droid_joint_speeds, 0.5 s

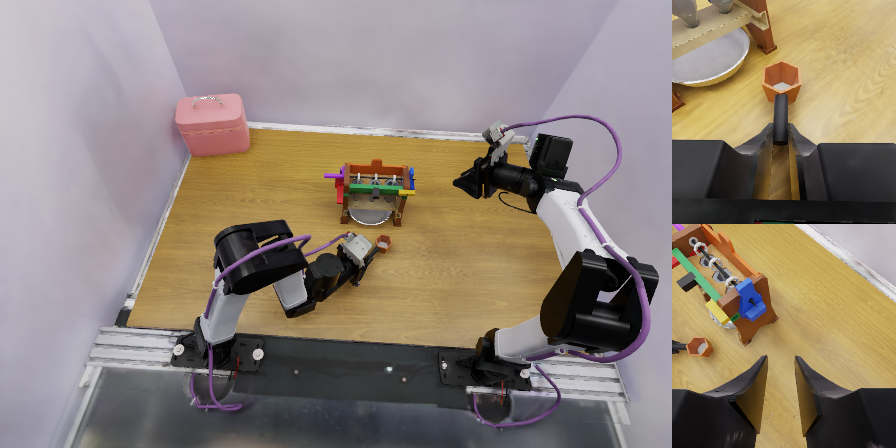R joints -9 85 64 -17 -51 -31, 397 -244 204, 61 70 -37, 75 -66 0, 29. L joints -59 116 26 79 -16 -3, 259 -36 30, 72 -67 -17, -68 -73 0, 14. Camera -171 36 843, 54 2 -84, 6 -100 2

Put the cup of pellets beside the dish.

[0.00, 0.00, 0.00, 0.00, 0.00, 0.00, 0.65, 0.00, 0.01, -0.01, 0.03, 0.02, 0.01, 0.64]
